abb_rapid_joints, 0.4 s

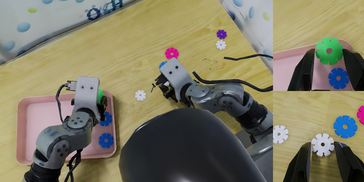R joints -19 -31 10 -34 65 71 -35, 255 -114 35, 61 19 -77, 30 -95 -1, 30. L joints -38 47 -23 -26 -85 66 40, 285 81 64, 56 -33 -76, -51 -86 -1, 40. Camera 87 48 713, 25 -11 -96, -39 -92 0
T_ROB_R: MoveAbsJ [-18.6,-30.7,9.9,-33.5,65.4,70.7,-35.3], vmax, fine, tool0;
T_ROB_R: g_MoveTo 30.0;
T_ROB_L: MoveAbsJ [-37.8,47.2,-22.7,-26.0,-84.7,65.9,39.5], vmax, fine, tool0;
T_ROB_L: g_MoveTo 40.1;

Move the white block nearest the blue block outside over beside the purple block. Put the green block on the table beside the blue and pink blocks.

T_ROB_R: MoveAbsJ [-17.7,-32.8,5.9,-29.9,65.3,68.7,-33.0], vmax, fine, tool0;
T_ROB_R: g_MoveTo 27.4;
T_ROB_L: MoveAbsJ [-44.8,42.8,-27.6,-21.3,-83.9,68.7,37.6], vmax, fine, tool0;
T_ROB_L: g_MoveTo 37.5;
